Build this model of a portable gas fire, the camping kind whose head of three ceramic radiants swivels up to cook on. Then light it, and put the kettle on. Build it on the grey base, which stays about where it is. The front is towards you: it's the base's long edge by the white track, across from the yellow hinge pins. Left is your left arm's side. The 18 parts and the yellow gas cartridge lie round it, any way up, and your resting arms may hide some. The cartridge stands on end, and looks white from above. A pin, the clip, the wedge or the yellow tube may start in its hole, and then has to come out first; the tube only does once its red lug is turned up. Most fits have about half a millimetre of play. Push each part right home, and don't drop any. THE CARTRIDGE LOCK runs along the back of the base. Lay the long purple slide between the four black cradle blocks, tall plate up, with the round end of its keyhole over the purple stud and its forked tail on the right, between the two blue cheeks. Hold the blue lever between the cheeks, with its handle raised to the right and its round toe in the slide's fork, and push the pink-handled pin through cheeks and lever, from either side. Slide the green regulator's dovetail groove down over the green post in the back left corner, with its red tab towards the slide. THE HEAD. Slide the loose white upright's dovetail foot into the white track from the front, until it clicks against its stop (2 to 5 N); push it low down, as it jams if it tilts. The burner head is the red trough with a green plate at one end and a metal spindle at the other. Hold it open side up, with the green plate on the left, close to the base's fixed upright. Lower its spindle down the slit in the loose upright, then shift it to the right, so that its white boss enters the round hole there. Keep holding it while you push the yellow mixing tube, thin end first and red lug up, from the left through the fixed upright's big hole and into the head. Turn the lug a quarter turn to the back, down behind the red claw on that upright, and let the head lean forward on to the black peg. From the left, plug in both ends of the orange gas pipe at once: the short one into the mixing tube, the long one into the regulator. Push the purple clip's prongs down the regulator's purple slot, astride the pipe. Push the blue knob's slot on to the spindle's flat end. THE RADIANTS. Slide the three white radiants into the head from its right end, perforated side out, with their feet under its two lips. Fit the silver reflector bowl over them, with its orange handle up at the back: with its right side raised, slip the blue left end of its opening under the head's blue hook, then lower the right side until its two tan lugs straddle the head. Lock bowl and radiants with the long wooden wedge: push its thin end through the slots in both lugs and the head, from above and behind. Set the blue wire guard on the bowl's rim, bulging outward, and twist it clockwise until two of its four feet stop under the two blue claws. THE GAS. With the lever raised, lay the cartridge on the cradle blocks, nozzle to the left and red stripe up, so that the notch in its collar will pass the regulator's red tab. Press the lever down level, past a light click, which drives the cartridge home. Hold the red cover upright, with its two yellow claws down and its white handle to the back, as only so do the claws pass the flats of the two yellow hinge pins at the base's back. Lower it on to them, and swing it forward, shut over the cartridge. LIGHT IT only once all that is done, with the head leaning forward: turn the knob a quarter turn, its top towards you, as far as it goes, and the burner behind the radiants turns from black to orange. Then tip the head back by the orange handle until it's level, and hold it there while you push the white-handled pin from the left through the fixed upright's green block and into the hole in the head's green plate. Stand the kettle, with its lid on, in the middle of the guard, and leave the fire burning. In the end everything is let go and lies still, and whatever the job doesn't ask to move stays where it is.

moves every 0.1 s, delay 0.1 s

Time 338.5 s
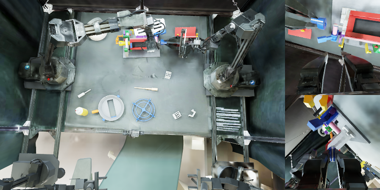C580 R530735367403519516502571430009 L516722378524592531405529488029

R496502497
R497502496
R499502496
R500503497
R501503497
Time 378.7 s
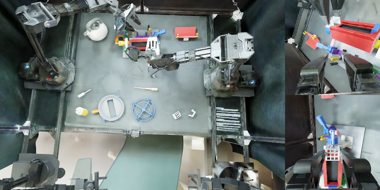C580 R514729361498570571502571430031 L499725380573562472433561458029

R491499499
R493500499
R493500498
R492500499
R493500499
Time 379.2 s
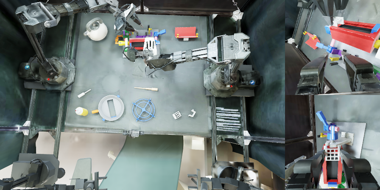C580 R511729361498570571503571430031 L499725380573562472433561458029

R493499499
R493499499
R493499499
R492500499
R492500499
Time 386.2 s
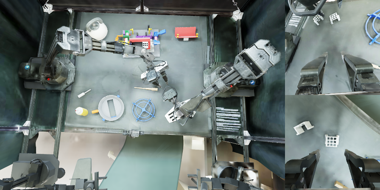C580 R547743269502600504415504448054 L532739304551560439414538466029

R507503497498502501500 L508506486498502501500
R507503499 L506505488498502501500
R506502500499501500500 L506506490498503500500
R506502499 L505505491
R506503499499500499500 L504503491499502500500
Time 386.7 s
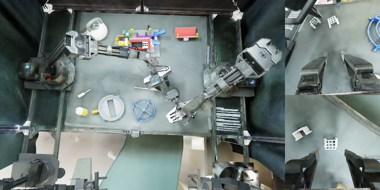C580 R548744267500600501412500452054 L535743299548560436412535467029

R505503500 L504501492
R506503501 L504502493498502500500
R505502501 L503504494
R504501501 L503502496
R503501500 L503498497
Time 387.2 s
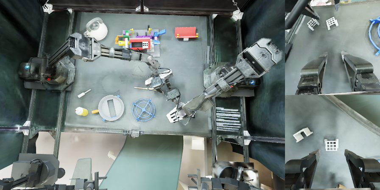C580 R549744267500600500412500453054 L536746296547559434412534468029

L502497497
L501498498
L501497499
L501497499
L501497499
L500497499
L500497499
L500498499
L501498500
L500498500
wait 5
R499502500
R500505500
R500511500500500501500
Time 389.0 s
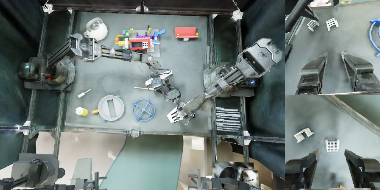C580 R549744267500600500412500452054 L537746295547558433412534468029

R500516501
R501518501
R501517501
R501516501
R501514501
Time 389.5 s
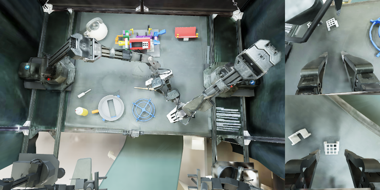C580 R549749267498600499412498452054 L537746295547558433412534468029

R501512501501499499493
R501512501501499499493
R502512501
R502510501
R501508501
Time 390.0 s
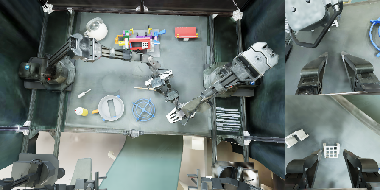C580 R549752267498600499413498452048 L537746295547558433412534468029

R502507501
R502505502
R502504501
R502504501
R501504501
R501503501
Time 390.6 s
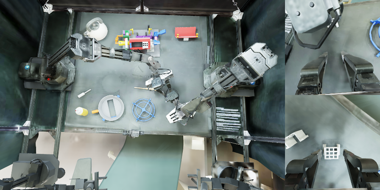C580 R549754267499600500413499451048 L537745295547558433412535468029

hold
hold
hold
hold
R500500500500501500460
R500500500500501500460
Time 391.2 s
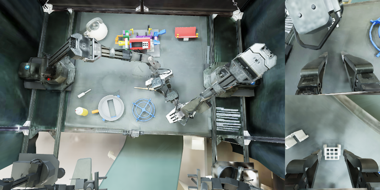C580 R549754267499600500413500451041 L537745295547558433412535468029

R500500500500500500467
R500500500500500500470
R500500500499500500470
R500500500500500500470
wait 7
R500494501 L497496501
R500488501501499499490 L494494501501499499500
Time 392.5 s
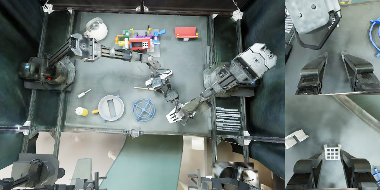C580 R549754267500600500413500451031 L536745295547558433412534468029

R499473504503496499490 L486484502503496495500
R495459504503494499490 L479476504505494492500
R492448508504492499490 L470468506506492490500
R491443513505491499490 L463464508507491490500
R488443520506491499490 L460462510507491490500
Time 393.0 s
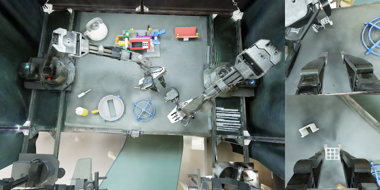C580 R550742270504600507418508444031 L528736298557557441418546465029

R487445525506491499490 L459463510507491491500
R486450531506492499490 L459466512506491492500
R485453535506492499490 L459468512506492492500
R484457539506492499490 L460471512506492493500
R484459543506492499490 L461472513505492493500
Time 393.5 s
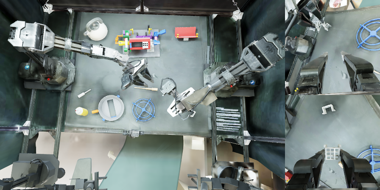C580 R547723282508598519429519433031 L510716303573551455432562461029

R484466541505493500490 L464477512505494494500
R485471540505494500490 L467480511505495495500
R487476533504495501490 L473487510504495497500
R487478534504495501490 L474487510504495497500
R486479537505495501490 L474487510504495497500
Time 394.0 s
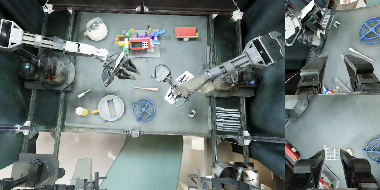C580 R543713299510596528439528426031 L495701309583544465444573460029

R486481535504496501490 L476490509504495498500
R486483536504495501490 L476490510505495498500
R486484539505494501490 L474489511505495498500
R487485536505495501490 L478490511505496498500
R486486537505496501490 L477491511506496497500
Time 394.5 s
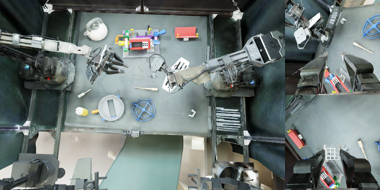C580 R539709314510593536448535422031 L483690313589538474454579460029

R486487538505495501490 L476491512506495497500
R487490536505496500490 L479492512506495498500
R486493536505496500490 L479491512506496498500
R485495536505495500490 L477491513507496498500
R486495535505495500490 L478492513506496498500
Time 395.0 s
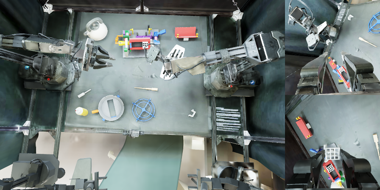C580 R536706328509590543457542420031 L471680318594530482465585461029

R486497536505495500490 L477493515505496500500
R485499536505494500490 L476492517504496502500
R486499534505495500490 L479494517503497503500
R486503536507494500490 L479496518502498503500
R485505539508492500490 L478494519500498503500
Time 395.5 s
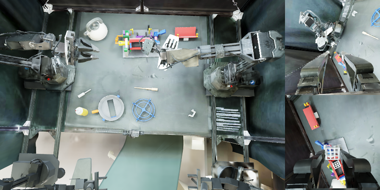C580 R531707342508587550467549419031 L457672323595527486470589466029

R487506534506493499490 L482495517498498503500
R489512534507492498490 L487504516497498503500
R489518535509491497490 L490511516497499503500
R491516528507492497490 L494514514497499503500
R492521523508491497490 L504527516495499506500
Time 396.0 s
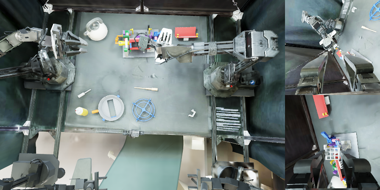C580 R526713356503581559481558421031 L446670329596526488471590468029

R491527520510489496490 L513536516494501508500
R491530512510488496490 L522540522492501511500
R493528505509490497490 L528540528491500512500
R495521500506492498490 L526533525492500510500
R493514497504494499490 L527531526493500509500
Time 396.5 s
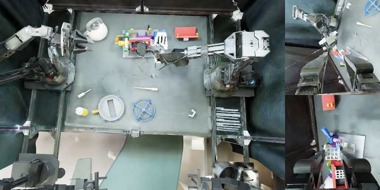C580 R523723362498573568495568427031 L450680334594532486465588467029

R493510497503496500490 L529530528494500509500
R493508497503497500490 L530529530494500508500
R494505498 L530528532494499507500
R495502498 L531528532495499507500
R495499500 L530527532495499507500
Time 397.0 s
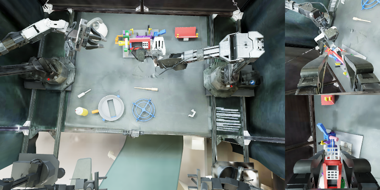C580 R521729360495570571503571430031 L461691344590540482456582465029

R495498500 L530527531495500507500
R496496500 L530528532495500506500
R496496500 L529528531496500506500
R496495500 L529528530496500506500
R495495500 L529528530496499506500
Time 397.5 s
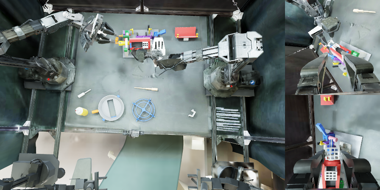C580 R521730360496570571503571430031 L473701354586546479449578463029

R496495501 L528528530496499505500
R497496500 L528528530497500505500
R498498500 L529529531497500506500
L528530530497500506500
L527530530496500507500
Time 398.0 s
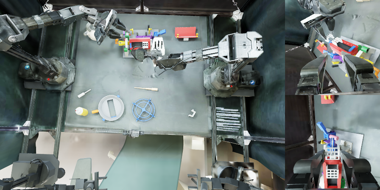C580 R520729360495570571502571430031 L484710365583551478445574461029

L525530528496500507500
L522527526497501507500
L517523520497501505500
L514520517497500505500
L512518515497500505500
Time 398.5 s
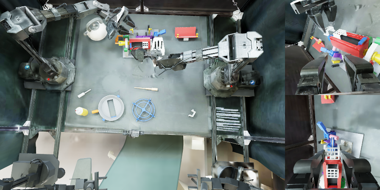C580 R520729360495570571502571430031 L493717372579555475439569461029

L510518514497500505500
L509516512498500505500
L507515512498500504500
L507514510498500504500
L505513508498500503500
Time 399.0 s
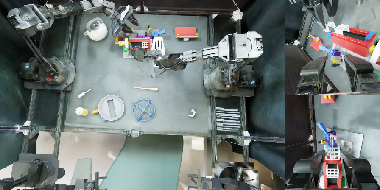C580 R520729360495570571502571430031 L497720376577559474436566460029

L505513509498500504500
L505514509497500504500
L505513509497500504500
L503512507498500503500
L502510506499499503500
